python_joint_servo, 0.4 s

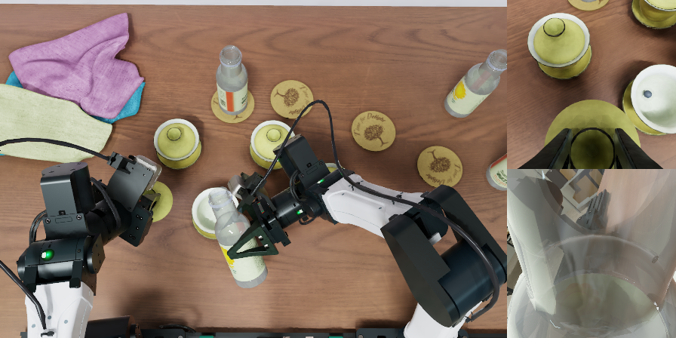R joints 35 108 50 -8 -76 -22, 179 69 109, -47 85 -22, 71 21 -67, 60. L joints 7 51 38 -41 25 30, 246 210 162, 58 -35 -74, -52 -86 0, 27. Camera 23 45 913, 34 -2 -94, 0 -100 2
right.servo_j([0.611, 1.885, 0.877, -0.148, -1.334, -0.382])
right.gripper.move(0.060)
left.servo_j([0.115, 0.893, 0.668, -0.720, 0.439, 0.519])
left.gripper.move(0.027)

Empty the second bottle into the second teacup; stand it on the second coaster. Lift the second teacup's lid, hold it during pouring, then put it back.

right.servo_j([0.603, 1.875, 0.885, -0.167, -1.362, -0.426])
right.gripper.move(0.049)
left.gripper.move(0.015)
